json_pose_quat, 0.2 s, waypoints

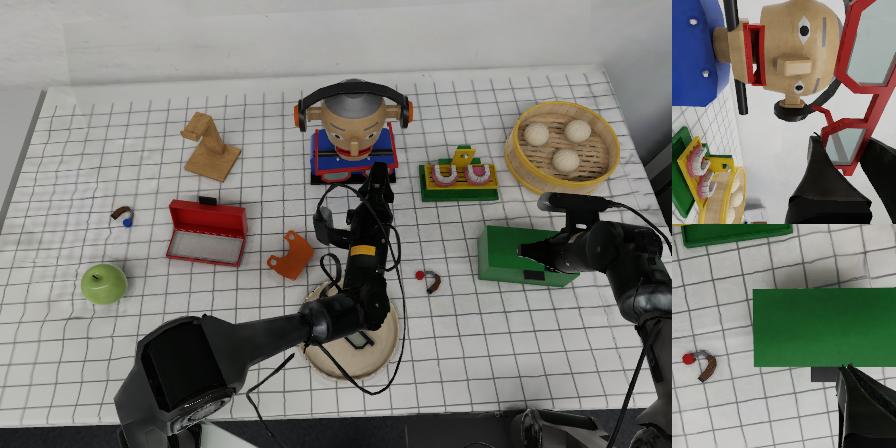R 275 -347 139, 31 -4 -95, -14 -99 0, 0. L 389 -61 238, 98 -19 -2, 2 -1 100, 31. Camera 4 3 857, 44 1 -90, -3 -100 -3
{"right": {"position": [0.275, -0.347, 0.139], "rotation": [0.010, 0.985, -0.069, 0.158], "gripper": 0.000}, "left": {"position": [0.389, -0.061, 0.238], "rotation": [0.541, 0.551, 0.453, 0.446], "gripper": 0.031}}

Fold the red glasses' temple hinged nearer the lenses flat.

{"right": {"rotation": [0.009, 0.985, -0.069, 0.158]}, "left": {"position": [0.374, -0.057, 0.246], "rotation": [0.544, 0.546, 0.452, 0.449], "gripper": 0.025}}
